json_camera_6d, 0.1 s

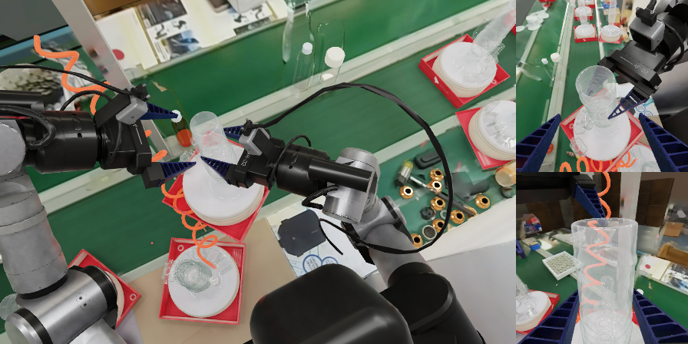R -93 -55 701, -91 -29 30, 38 -86 33, 63. L -138 -60 630, 78 -11 62, 38 86 -33, 102. Camera 1134, 0 -35 -94
{"right": {"position": [-0.093, -0.055, 0.701], "rotation": [-0.160, -0.416, -0.895, 0.379, -0.864, 0.333], "gripper": 0.063}, "left": {"position": [-0.138, -0.060, 0.630], "rotation": [0.502, -0.492, -0.712, 0.381, 0.864, -0.329], "gripper": 0.102}}

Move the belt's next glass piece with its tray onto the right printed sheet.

{"right": {"position": [-0.096, -0.057, 0.690], "rotation": [-0.140, -0.398, -0.907, 0.368, -0.871, 0.326], "gripper": 0.022}, "left": {"position": [-0.138, -0.060, 0.630], "rotation": [0.502, -0.492, -0.712, 0.381, 0.864, -0.329], "gripper": 0.103}}
